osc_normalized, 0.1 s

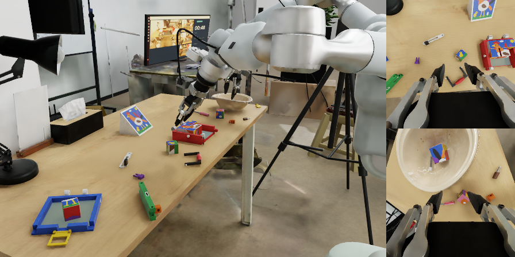R 620 -376 101, 23 -6 -97, -76 62 -22, 63. L 590 199 142, 52 -6 -85, -4 -100 5, 46. Camera 121 1120 484, 40 -86 -33, -91 -42 0

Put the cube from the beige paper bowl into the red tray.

[0.003, -0.059, -0.005, -0.013, 0.033, 0.018, -0.29, 0.000, 0.000, 0.000, 0.000, 0.000, 0.000, 0.04]
